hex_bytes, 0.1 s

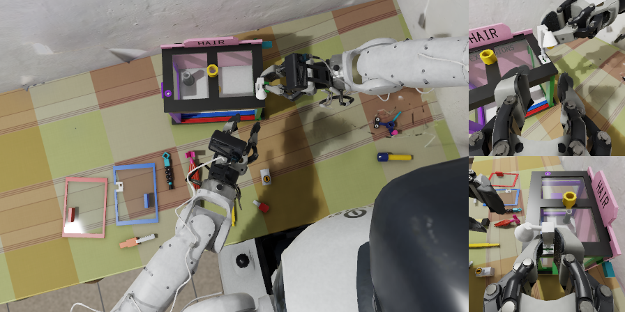R 59 944 242, -94 33 -5, -5 -1 100, 13. L 20 945 152, 36 18 92, 93 0 -37, 33. Camera 1185, -1 100 8, 100 1 0

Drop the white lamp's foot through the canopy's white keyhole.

7D87FC80B7F080281DFFF800800800800800800B77
